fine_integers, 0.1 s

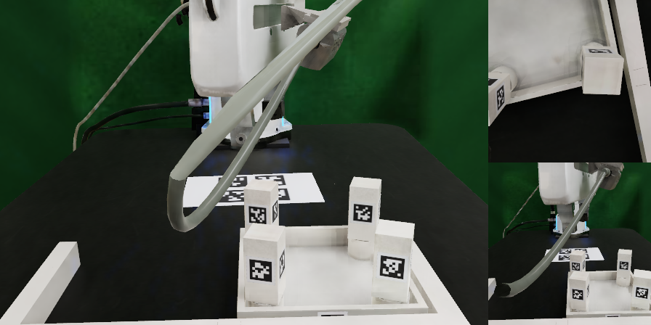R 590 0 189, 2 3 -100, 95 -30 1, 79. Camera 991 -19 283, -95 1 -31, 2 100 -3
59045,30,18917,-25286,-18463,-446,7913

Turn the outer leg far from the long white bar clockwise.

58906,-194,19095,-25549,-18502,-24,7980
